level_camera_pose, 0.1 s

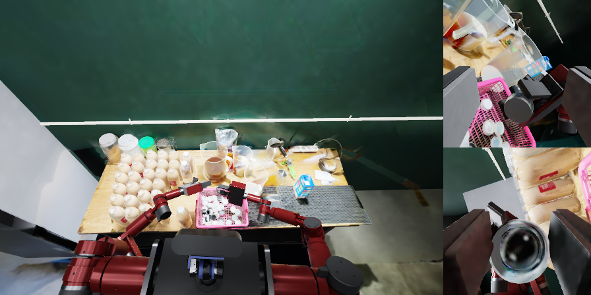R 7 1046 544, -95 6 32, -4 96 -29, 36. L -77 989 553, 84 24 48, 47 -76 -45, 56. Camera 1269, 1 77 64, 100 -1 0
R502762386405506532496596471036 L481747388584524548547424455056

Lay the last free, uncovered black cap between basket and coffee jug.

R499760387406500534477575437032
